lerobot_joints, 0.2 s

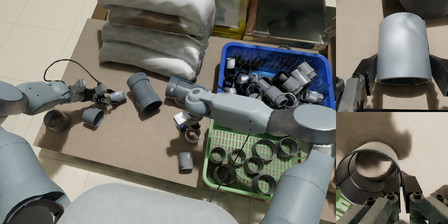R joints 19 67 -85 89 6 -25 -58, 423 -54 52, 0 1 -100, 77 64 0, 5. L joints 161 38 -60 -59 -86 -28 36, 522 349 33, 38 -60 -70, -85 -53 0, 59. Camera 107 -6 1026, 36 7 -93, 18 -98 0
{"right_j1.pos": 18.6, "right_j2.pos": 66.8, "right_j3.pos": -85.4, "right_j4.pos": 88.6, "right_j5.pos": 5.8, "right_j6.pos": -25.3, "right_j7.pos": -57.6, "right_grip.pos": 5, "left_j1.pos": 161.2, "left_j2.pos": 38.0, "left_j3.pos": -60.3, "left_j4.pos": -58.7, "left_j5.pos": -85.5, "left_j6.pos": -28.4, "left_j7.pos": 36.2, "left_grip.pos": 58}

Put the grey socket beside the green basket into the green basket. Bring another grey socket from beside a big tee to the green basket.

{"right_j1.pos": 18.6, "right_j2.pos": 66.8, "right_j3.pos": -85.4, "right_j4.pos": 88.6, "right_j5.pos": 5.8, "right_j6.pos": -25.3, "right_j7.pos": -57.6, "right_grip.pos": 0, "left_j1.pos": 161.2, "left_j2.pos": 38.0, "left_j3.pos": -60.1, "left_j4.pos": -58.9, "left_j5.pos": -85.3, "left_j6.pos": -28.5, "left_j7.pos": 35.9, "left_grip.pos": 49}
